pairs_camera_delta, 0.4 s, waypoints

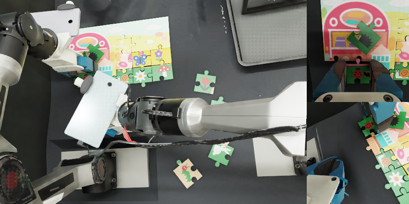R -123 46 711, -46 4 89, 40 -88 25, 0. L -193 -87 750, 14 7 99, 99 -8 -13, 46. Camera 703, -16 -21 -96

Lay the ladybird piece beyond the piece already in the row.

R: position x=+0 y=+0 z=-2 rotation rx=+0.1 ry=+0.1 rz=-0.6 | L: position x=+2 y=+1 z=+5 rotation rx=-0.3 ry=+0.0 rz=+0.1 grip=-5
